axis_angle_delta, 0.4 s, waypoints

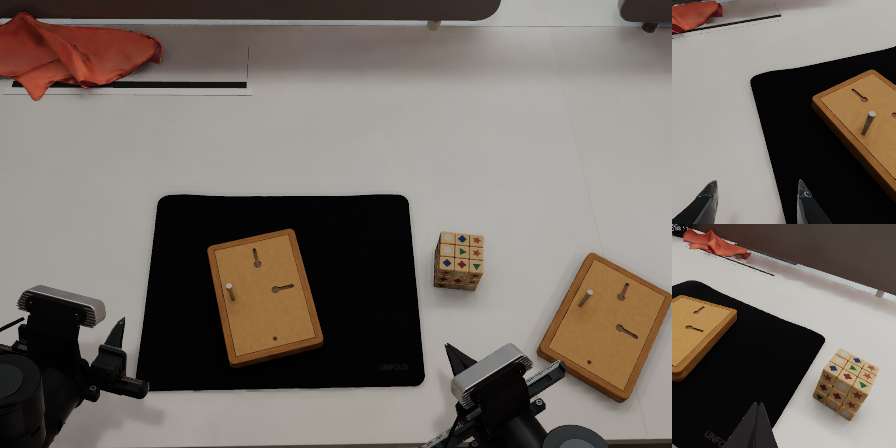R 256 -180 128, 87 44 -21, 47 -87 16, 0. L 297 212 131, 87 -21 -45, -25 -97 -5, 43. Camera 3 -23 857, 50 -4 -87, -2 -100 3

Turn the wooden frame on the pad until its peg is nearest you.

right position: 0.8 4.3 -0.6; rotation: -0.55 0.09 0.83 10.7
left position: 2.1 -3.1 -1.0; rotation: 0.34 0.84 -0.42 11.2; gripper: 4.2
